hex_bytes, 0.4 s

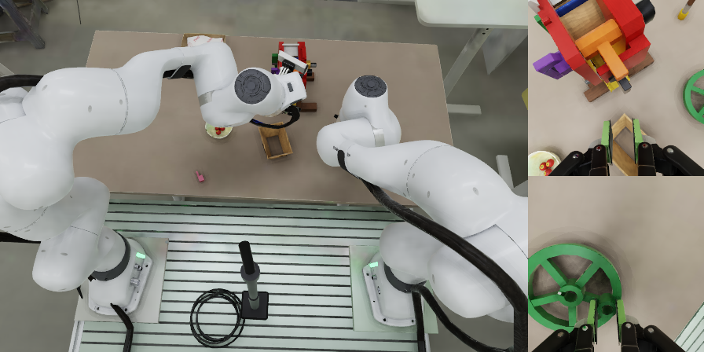R 236 1040 502, 0 100 0, 37 0 -93, 23. L 58 935 598, 22 88 43, 89 0 -45, 28. Camera 1076, 1 92 38, 100 -1 0

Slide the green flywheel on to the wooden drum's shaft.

7FF7F9671800800800FFF800800800800800800B14
